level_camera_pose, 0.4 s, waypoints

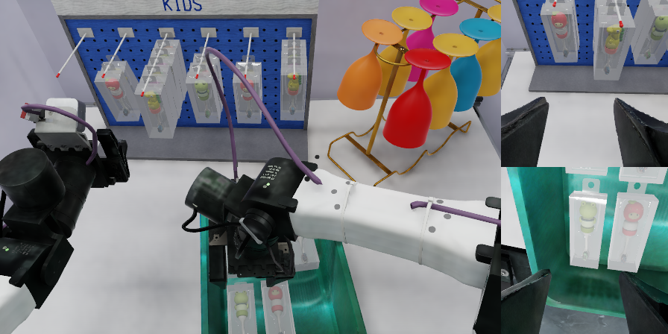R -33 607 283, -17 96 23, 98 15 11, 66. L -268 470 462, 4 3 100, 100 -1 -4, 66. Camera 751, -3 76 65, 100 4 0
R492652321483596523598515511066 L433618365504503600600499496066

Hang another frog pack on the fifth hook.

R488659319493597522600506507066 L422619352512522597599500488066
